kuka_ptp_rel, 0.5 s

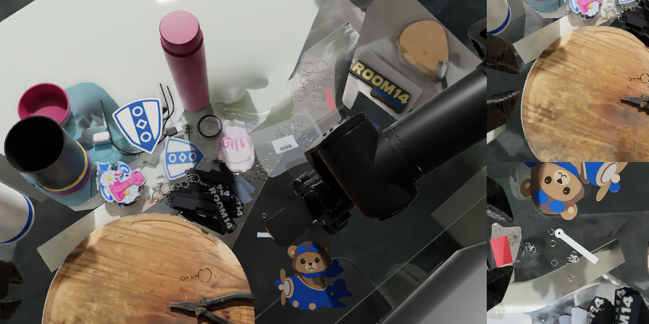R joints -49 -44 101 -112 -26 64 9, 253 -189 10, 6 2 -100, 100 -3 6, 57. L joints -46 52 -59 -75 -15 -18 -77, 427 292 150, -14 -22 -97, -84 55 -1, 23. Camera 183 33 976, 22 -17 -96, -61 -79 0

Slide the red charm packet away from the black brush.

R: PTP_REL {A1 -0.87, A2 -0.80, A3 -0.20, A4 -2.01, A5 -0.59, A6 1.20, A7 0.35}
R: GRIP(35.4)
L: GRIP(24.3)
